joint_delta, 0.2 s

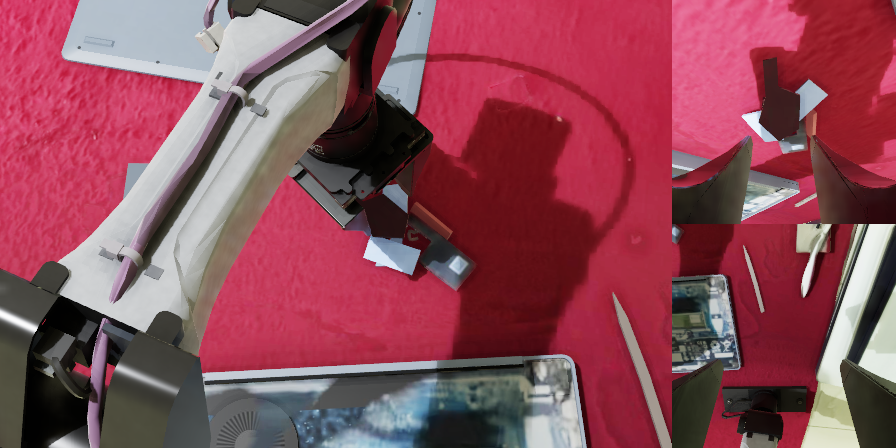R joints -12 87 112 -90 -5 -11, 271 -269 300, 44 -1 -90, 0 -100 0, 87. L joints -24 139 126 -72 2 -67, 422 -5 45, 6 -7 -100, 68 -73 9, 43. Camera 158 12 702, 35 2 -94, 1 -100 -2

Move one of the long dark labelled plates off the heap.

L499502490512500499499
